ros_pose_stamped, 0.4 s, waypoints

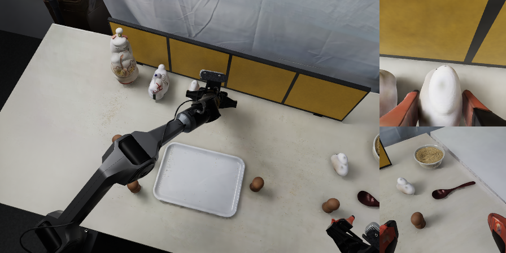R 175 -402 252, 70 -44 -56, -52 -85 2, 99. L 566 26 39, 67 4 -74, 3 -100 -2, 40. Camera -8 -48 985, 42 11 -90, 26 -97 0
right_pose: {position: {x: 0.1746, y: -0.4024, z: 0.2520}, orientation: {x: 0.853, y: -0.235, z: 0.448, w: 0.134}}
right_gripper: {position: 0.0988}
left_pose: {position: {x: 0.5664, y: 0.0257, z: 0.0386}, orientation: {x: -0.932, y: -0.012, z: -0.362, w: 0.017}}
left_gripper: {position: 0.0400}

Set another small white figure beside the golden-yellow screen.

right_pose: {position: {x: 0.1745, y: -0.4025, z: 0.2521}, orientation: {x: 0.853, y: -0.234, z: 0.448, w: 0.133}}
right_gripper: {position: 0.0996}
left_pose: {position: {x: 0.5668, y: 0.0190, z: 0.0303}, orientation: {x: -0.929, y: -0.005, z: -0.370, w: 0.009}}
left_gripper: {position: 0.0346}
